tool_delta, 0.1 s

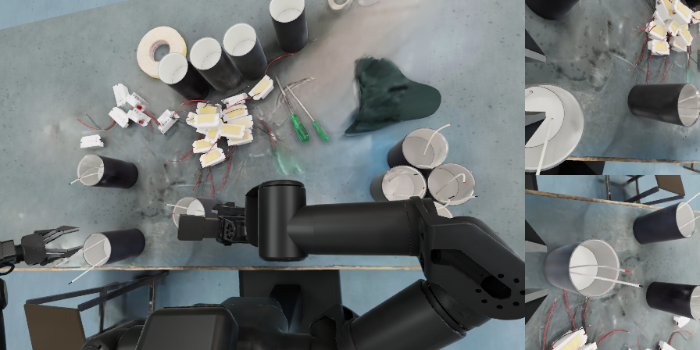R -261 666 -40, -64 76 5, 7 -1 100, 36. L -722 705 -104, 61 76 21, 32 1 -95, 47. Camera 909, -21 97 10, 98 21 0

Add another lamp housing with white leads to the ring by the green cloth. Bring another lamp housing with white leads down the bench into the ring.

R515486528502500499501 L500500500500500500499
